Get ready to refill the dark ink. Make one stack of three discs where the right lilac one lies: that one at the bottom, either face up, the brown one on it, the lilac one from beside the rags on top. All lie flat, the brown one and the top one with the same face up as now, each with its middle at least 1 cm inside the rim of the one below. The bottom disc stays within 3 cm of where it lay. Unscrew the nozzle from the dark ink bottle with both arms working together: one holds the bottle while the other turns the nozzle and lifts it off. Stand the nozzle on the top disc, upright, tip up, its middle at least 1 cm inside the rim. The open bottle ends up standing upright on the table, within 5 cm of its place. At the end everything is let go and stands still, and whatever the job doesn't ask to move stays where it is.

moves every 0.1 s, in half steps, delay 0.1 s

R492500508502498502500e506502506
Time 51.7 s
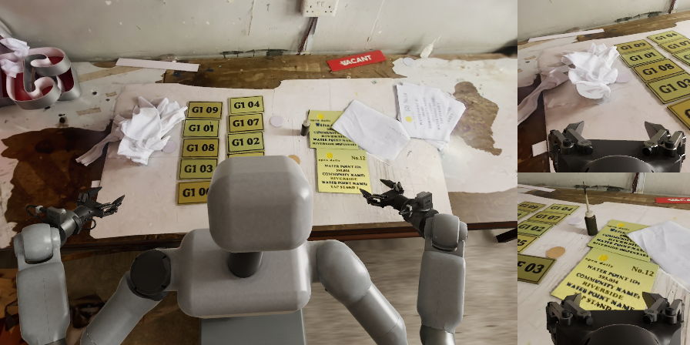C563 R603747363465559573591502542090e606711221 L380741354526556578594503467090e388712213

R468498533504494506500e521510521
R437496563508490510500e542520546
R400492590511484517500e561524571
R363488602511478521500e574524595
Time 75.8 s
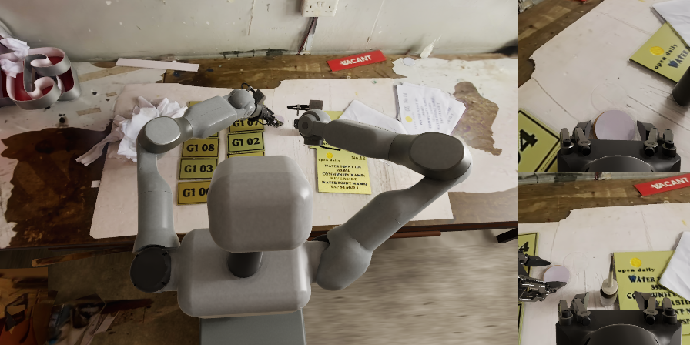C563 R553746429509579561600495492069e606643328 L528770452553576538559500419069e429681365

L497454474
L497434444
L501422428
L504426422e459426472
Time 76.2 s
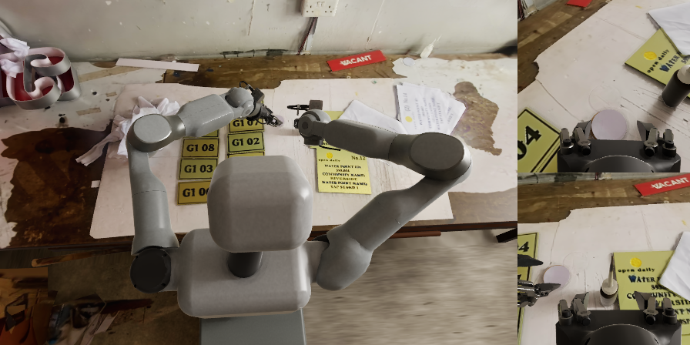C563 R553746429509579561600495492069e606643328 L526759444553576539560500420069e424675363

L504456450e481446481
L501484482
L496504496
hold
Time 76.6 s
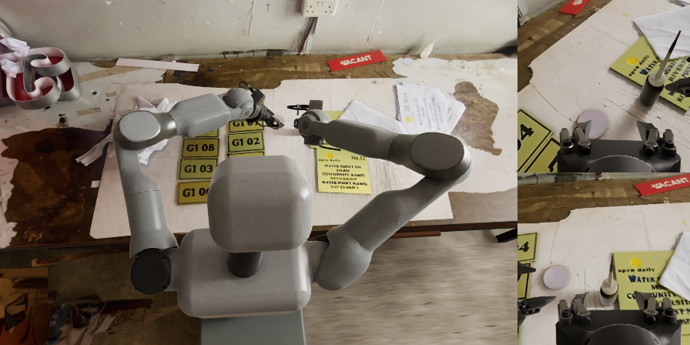C563 R553746429509579561600495492069e606643328 L527754438553575538559500419069e421668360

hold
hold
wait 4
L506508500504500498500e496510502
L520528499512500495500e492534508
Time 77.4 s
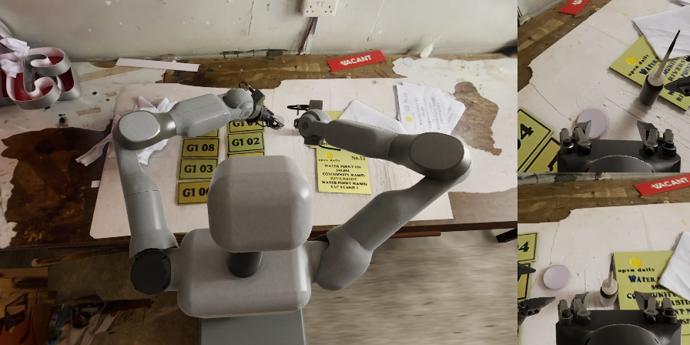C563 R553746429509579561600495492069e606643328 L527754439553575540559501419069e420670361

L541552490519502489500e487566513
L561564473525500481500e483594515
L572552461527496473500e481612511
L575532443526494465500e480620503
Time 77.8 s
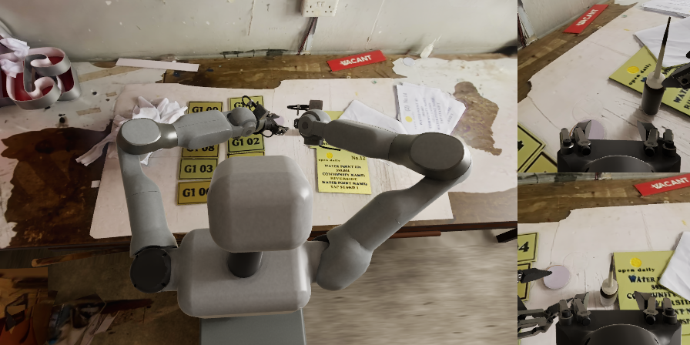C563 R553746429509579561600495492069e606643328 L536762438560558555562510422069e417684362

L565506441522488459500e480616495
L547492440516486461500e482604489
L530484447510488466500e487582487
L514486467505492478500e490552490
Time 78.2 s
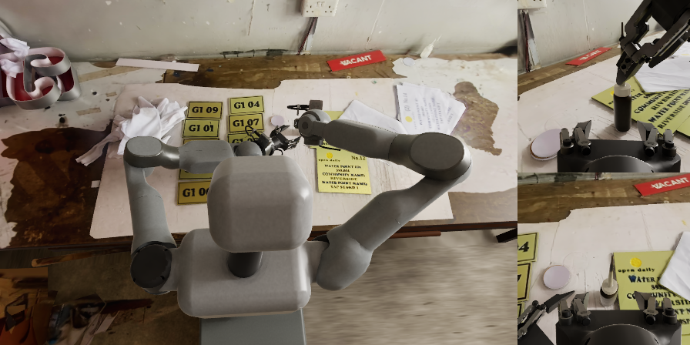C563 R553746429509579561600495492069e606643328 L546761428566532568571503429069e414703361

L505494484500496490500e496522496
L502498496
hold
hold
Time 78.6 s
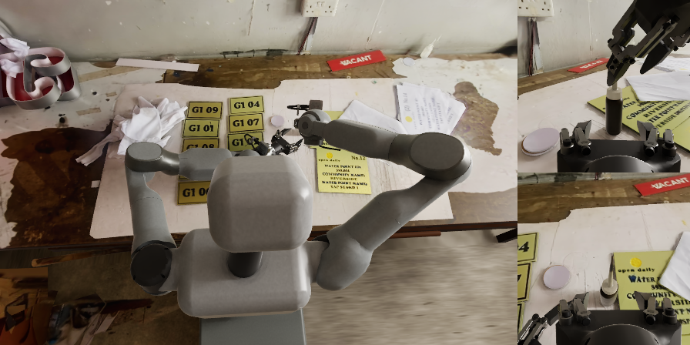C563 R553746429509579561600495492069e606643328 L546760426566529569572500431069e414707361

hold
R500506506500500500476 L510504508500500500493
R502512510500500500476 L517508515500500500493
R501514512498500500483e511526513 L521508519500500500495e531482513
R502514510498500500495e517532513 L517508519e531476513
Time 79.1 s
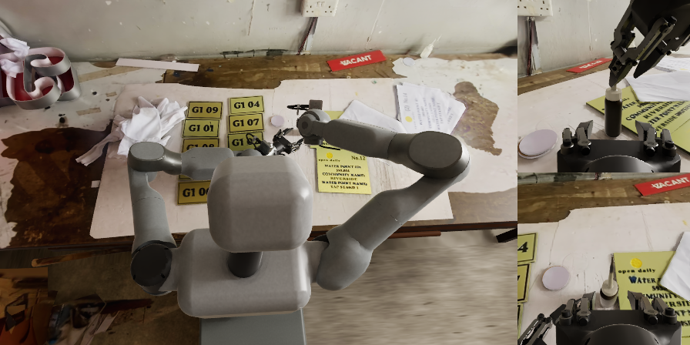C563 R554748430509579561600494492046e606645329 L549761428567529569572499431063e416707361

R500514510 L513506521
R500514506 L511508519
R500510506 L509506514
R500508506e512524507 L510506510e518486507
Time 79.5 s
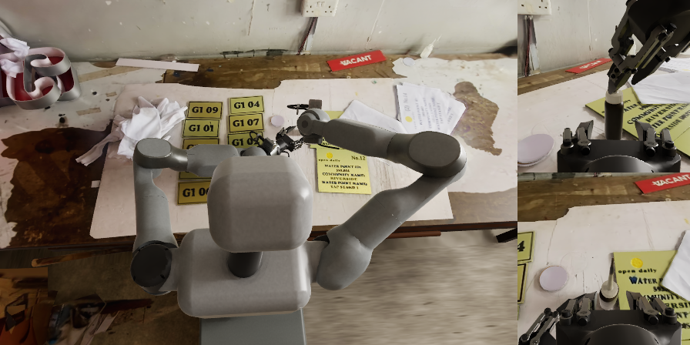C563 R554750432509579560600495492045e607649331 L551762431566529569572500431063e421705363

R500508508e516528507 L510506510e520484507
R500510506 L509504512
R502510504 L507504512
R502506504 L508504510
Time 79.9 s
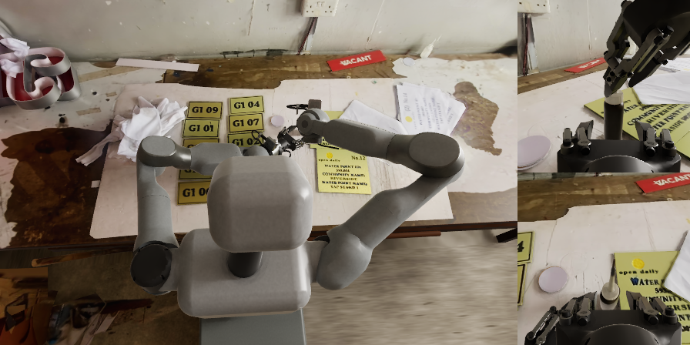C563 R554751433509579561600495492045e609652332 L553763433566529569572500431063e423704364

R500506504 L508506506
R500506504e512522505 L508506506
R500506504e514526505 L508504506e514492505
R500508504 L508504506e514490505
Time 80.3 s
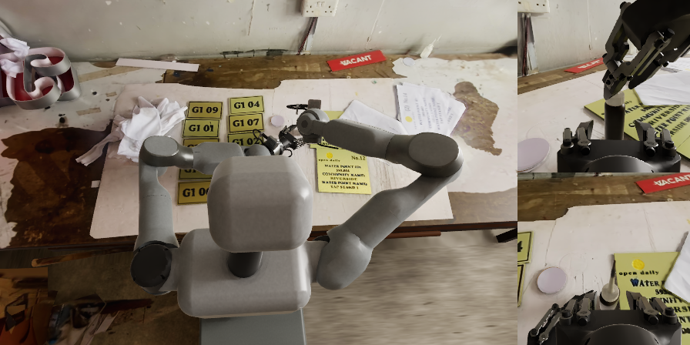C563 R554752434509579561600495492045e609653333 L554764434566529569572500431063e425704364

R500506504 L508502508
R500504504 L506502510
R500504504498498500500 L506502508
R500506504e508518504 L506504508
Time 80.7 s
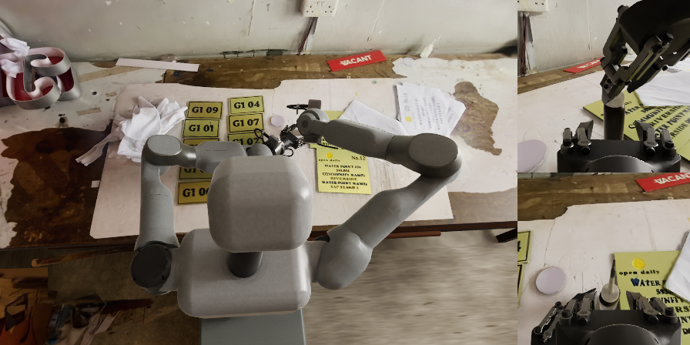C563 R554753434509580560600495493045e610656334 L555764436566529569572500431063e427703365

R500504504e510522504 L508506506
R500508502 L508506506
R500504502 L506504504
L504504502
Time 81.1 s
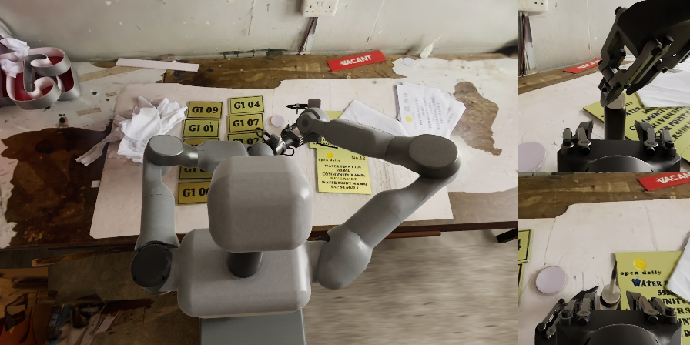C563 R554754435509580560600495493045e611658335 L556764437566529569572500431063e428703365

hold
L502502500500500500460
L502502500500500500460
L502502500500500500463
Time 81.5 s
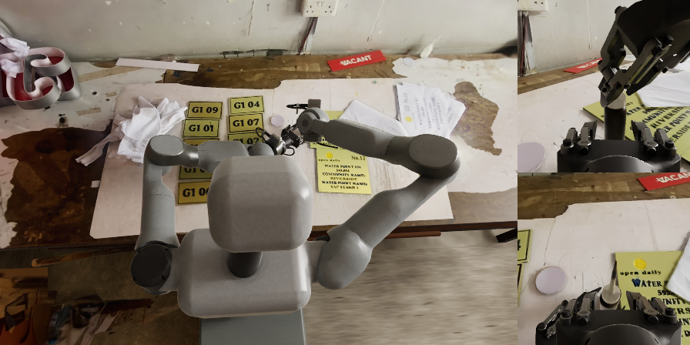C563 R554754435509580560600495493045e611658335 L556765437566529569572500431033e429704365

Re508516500 L500500500500500500482
Re508516500 L500500500500500500487
L500500500500500500487
L500500500500500500487
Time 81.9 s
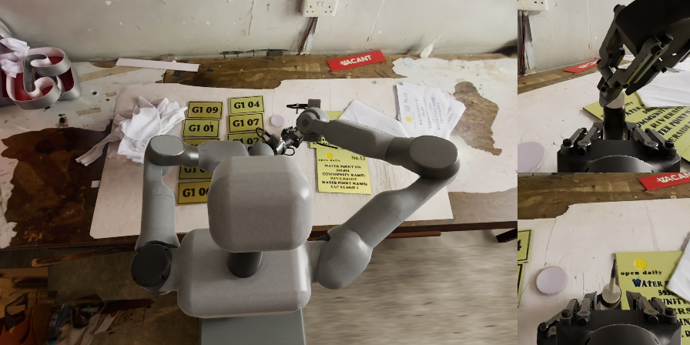C563 R554754435508580560600495493045e612660335 L557765437566529569572500431029e429704365

hold
hold
hold
hold
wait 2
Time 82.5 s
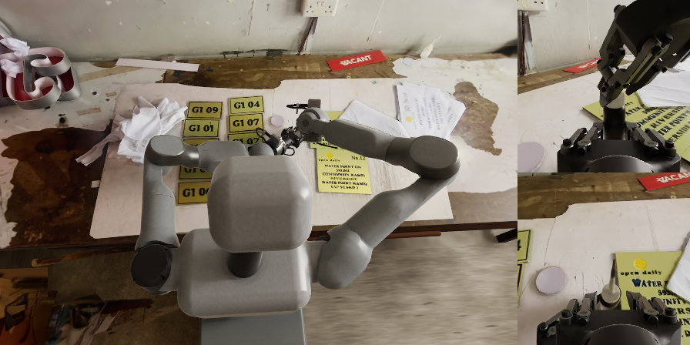C563 R554754435508580560600495493045e612660335 L557765437566529569572500431029e429704365

R500500502500500500465
R498500502500500500465
R498500502500498500474
R500500500500496500484
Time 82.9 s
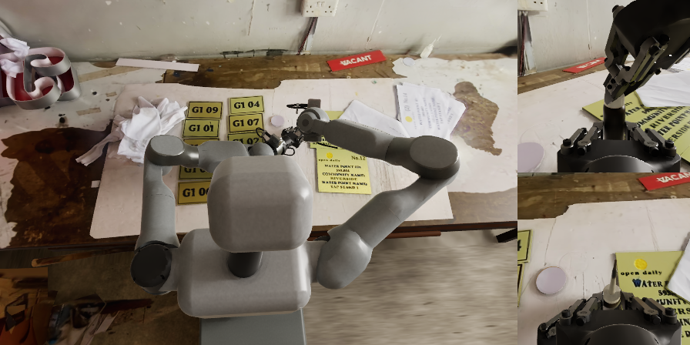C563 R554754435508580560600495493027e612660334 L557765437566529569572500431029e429704365

R498500500500482500484
R500500500498468500484
R500500498498464500490
R502500498498464500490
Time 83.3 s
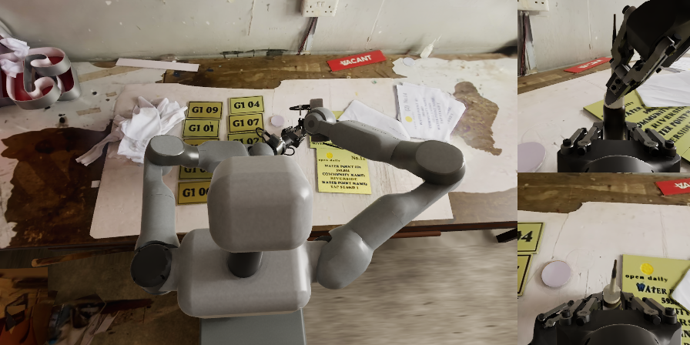C563 R553754436498580560599493513027e616662330 L556765437566529569572500431029e429704365

R502500498498464500490
R502500498496464500490
R500500498496464500490e505484478
R500500498498464500490e497472484
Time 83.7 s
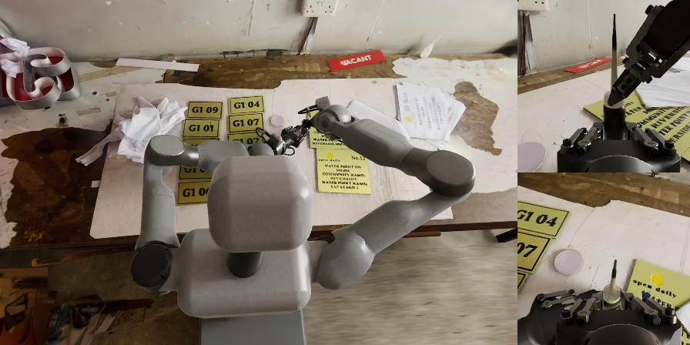C563 R553754436483581556592493539027e620664325 L556765437566529569572500431029e429704365

R502498496498462498490
R502498496496462498490
R500500498496464500490e482468503
R500500498496464500490e471456511
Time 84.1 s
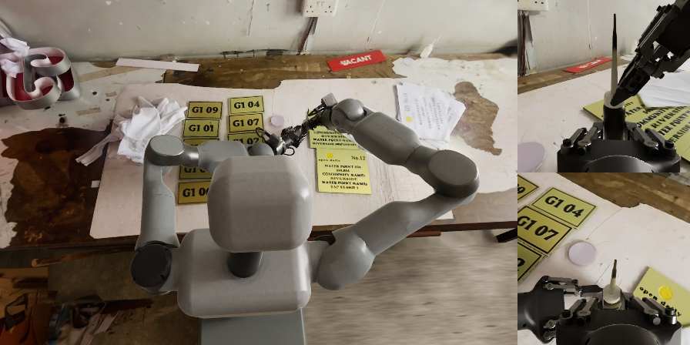C563 R553754435469582548578493562027e619660324 L556765437566529569572500431029e429704365

R500498498498462496490
R500498498498462498490
R498500498496462498490e469476527
R498500498496462498490e464478532
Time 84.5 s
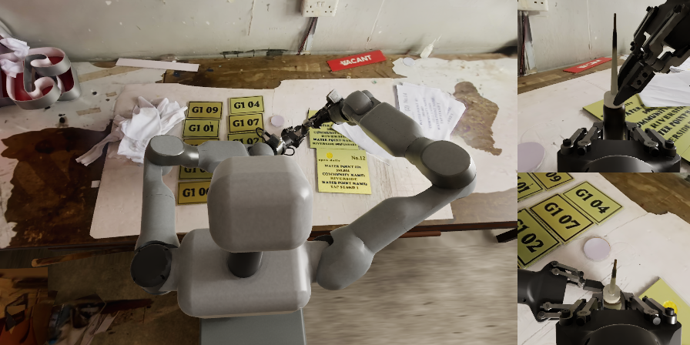C563 R554754435458583537558493581027e614655327 L557765437566529569572500431029e429704365

R498500500498462496490
R498500498496462498490
R496498498496462498490
R496498498496462498490
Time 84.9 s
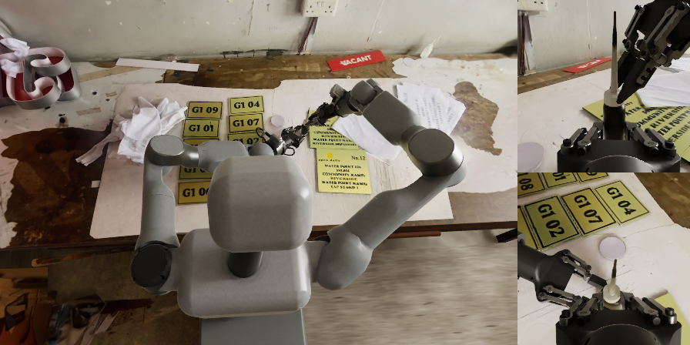C563 R554753435451584523533493594027e608654334 L557765437566529569572500431029e429704365

R496500498496462498490
R496498498496462498490
R494476498498478498490
R494456498
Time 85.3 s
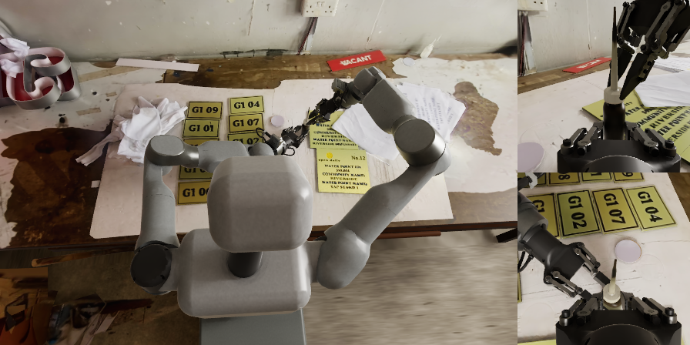C563 R554752434449585510511494599027e603655341 L557765437566529569572500431029e429704365

R481434525
R471422557
R476450545
R489486516
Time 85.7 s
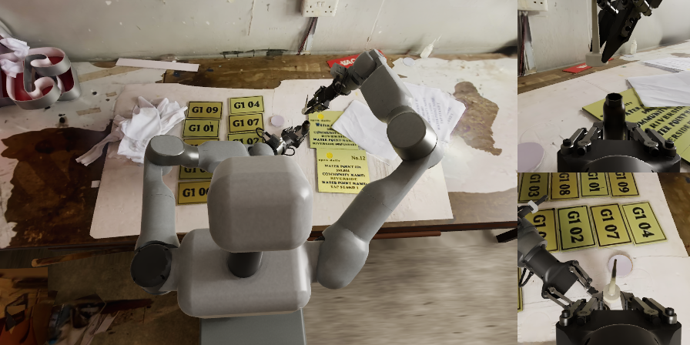C563 R550739441448585511510493599027e598653344 L557765437566529569572500431029e429704365

R500506496
R502504496
R502504496
R502502496
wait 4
R490514508e489506512
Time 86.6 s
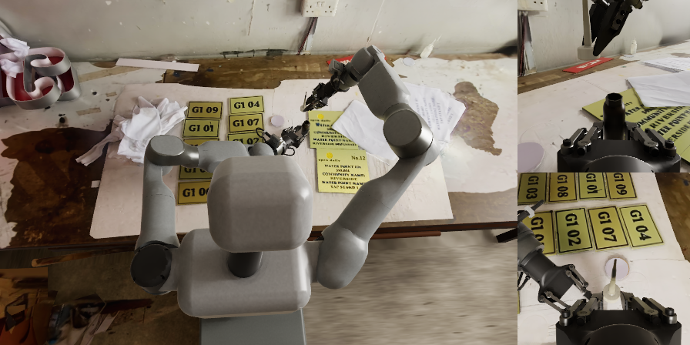C563 R550739441449585510510494599027e595654347 L557765437566529569572500431029e429704365

R463552524496500502490e462524542
R426598541494498506490e431550575
R400630543492494506490e408570590
R396632533492492504490e410578580
